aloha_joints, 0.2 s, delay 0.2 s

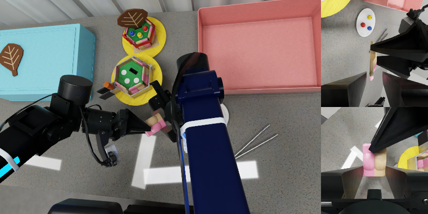R joints 8 122 88 -59 -35 62, 360 -85 158, -16 59 -79, 83 51 21, 39. L joints -25 118 75 -25 50 139, 340 -53 180, -11 -80 -59, 17 -60 78, 26. Camera 322 -210 726, 13 21 -97, 3 -98 -21
[-0.437, 2.062, 1.313, -0.430, 0.879, 2.427, 0.31, 0.147, 2.121, 1.528, -1.027, -0.604, 1.085, 0.46]

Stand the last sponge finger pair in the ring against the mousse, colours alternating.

[-0.438, 2.070, 1.308, -0.411, 0.864, 2.420, 0.30, 0.147, 2.121, 1.528, -1.027, -0.604, 1.085, 0.00]
